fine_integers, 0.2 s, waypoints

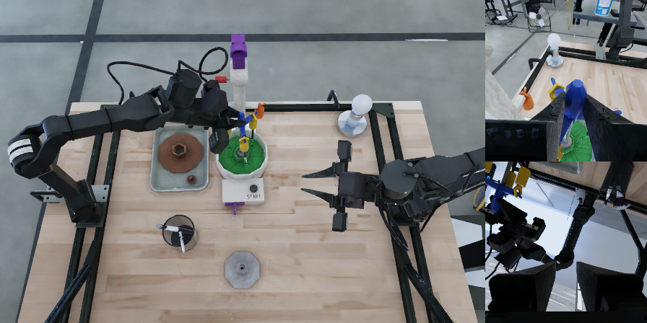R -20 -130 314, 19 95 -27, -94 9 -34, 23. L 180 17 256, 16 -88 -45, -98 -18 0, 18. Camera -294 4 1020, 42 1 -91, 0 -100 -1
-1970,-13039,31365,-14470,12299,7019,2313,17992,1654,25575,17079,-14262,10486,1777

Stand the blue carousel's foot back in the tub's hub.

-1997,-13022,31333,-14383,12368,7065,2428,17992,1654,25575,17182,-14327,10432,0
